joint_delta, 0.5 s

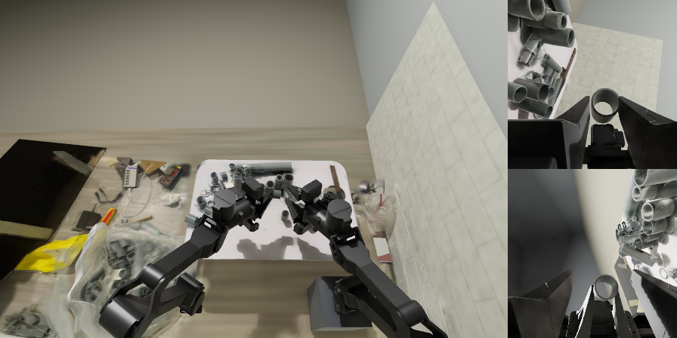R joints 21 50 17 20 -19 99, 273 -69 170, 75 62 -21, -31 5 -95, 54. L joints -32 67 25 26 19 -95, 274 -9 167, 59 -76 -25, 29 -8 95, 23. Camera -114 30 914, 54 1 -84, 0 -100 -2

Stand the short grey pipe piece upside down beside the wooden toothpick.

R457503508504506498499 L499488495438462688496
